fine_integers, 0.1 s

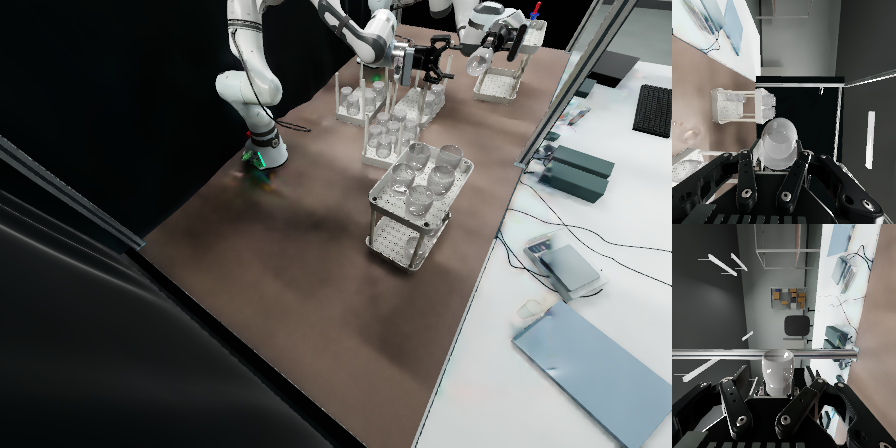R 632 -129 399, 99 12 0, 0 0 -100, 88. L 691 -56 401, 2 -100 0, 0 0 100, 59. Camera 854 -1148 861, -37 44 -82, 83 56 -7
63202,-12912,39932,-12638,11165,-11176,8820,69062,-5634,40057,15733,145,161,5950

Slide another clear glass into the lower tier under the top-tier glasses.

64851,-12661,39958,-12628,11164,-11169,8820,69085,-5643,40071,15738,145,170,1949
